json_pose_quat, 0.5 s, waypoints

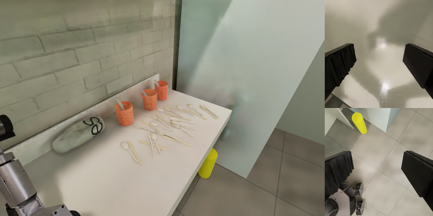R 559 -656 126, 41 -2 -91, -5 -100 0, 72. L 409 448 41, -27 3 -96, 96 -5 -27, 72. Base. Head 0 35. Camera 252 -1 570, 82 0 -57, 0 -100 0
{"right": {"position": [0.559, -0.656, 0.126], "rotation": [0.005, 0.977, -0.026, 0.210], "gripper": 0.072}, "left": {"position": [0.409, 0.448, 0.041], "rotation": [0.104, -0.720, -0.680, 0.090], "gripper": 0.072}, "base": [0.000, 0.000, 0.000], "head": [0.000, 0.602]}

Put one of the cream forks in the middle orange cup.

{"right": {"rotation": [0.005, 0.977, -0.027, 0.209]}, "left": {"rotation": [0.104, -0.719, -0.681, 0.090], "gripper": 0.071}, "base": [0.018, -0.006, 0.050]}
